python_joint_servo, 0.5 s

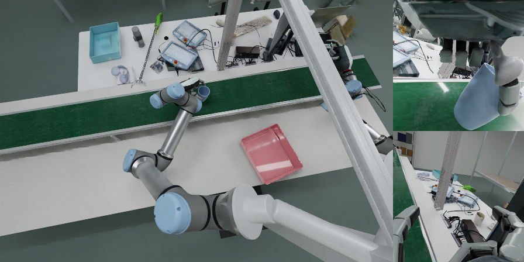R joints 69 -80 98 -194 -63 -16, 771 -587 404, 53 85 -4, 83 -50 26, 99, tips 21 77 195, 20 190 193, 5 133 125, -17 130 124, -39 129 119. L joints -72 -126 -97 31 130 67, 672 275 321, -35 -53 -77, 87 -49 -6, 75, tips -28 83 200, -29 172 197, -13 127 130, 9 128 128, 30 129 121. Camera 103 439 1343, 29 -7 -95, -21 -98 0
right.servo_j([1.212, -1.401, 1.718, -3.378, -1.106, -0.279])
right.gripper.move(0.099)
right.move_thumb(0.021, 0.077, 0.195)
right.move_index(0.020, 0.190, 0.193)
right.move_middle(0.005, 0.133, 0.125)
right.move_ring(-0.017, 0.130, 0.124)
right.move_little(-0.039, 0.129, 0.119)
left.servo_j([-1.253, -2.195, -1.685, 0.540, 2.263, 1.174])
left.gripper.move(0.075)
left.move_thumb(-0.028, 0.083, 0.200)
left.move_index(-0.029, 0.172, 0.197)
left.move_middle(-0.013, 0.127, 0.130)
left.move_ring(0.009, 0.128, 0.128)
left.move_little(0.030, 0.129, 0.121)

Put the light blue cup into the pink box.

left.servo_j([-1.037, -2.291, -1.852, 0.574, 2.331, 1.202])
left.gripper.move(0.027)
